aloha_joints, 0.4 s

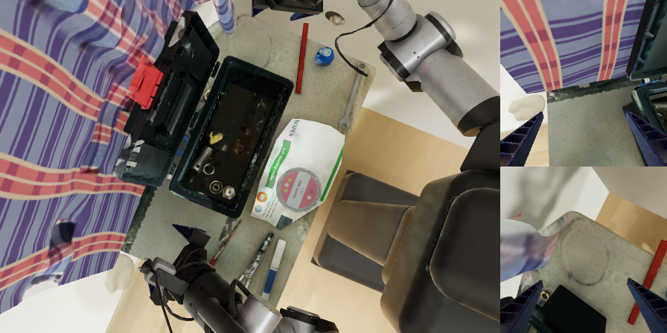R joints -53 -47 -14 -77 -42 107 -27, 510 -398 141, 41 2 -91, -82 -44 -38, 103. L joints -43 20 10 -121 21 100 85, 532 205 200, 80 -15 -58, -20 -98 -1, 103. Camera 398 19 984, 3 -6 -100, -93 -38 0
[-0.743, 0.358, 0.175, -2.104, 0.367, 1.748, 1.480, 1.00, -0.928, -0.817, -0.238, -1.351, -0.737, 1.866, -0.478, 1.00]

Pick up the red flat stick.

[-0.743, 0.358, 0.175, -2.104, 0.367, 1.748, 1.480, 1.00, -0.990, -0.899, -0.130, -1.159, -0.844, 1.798, -0.429, 1.00]
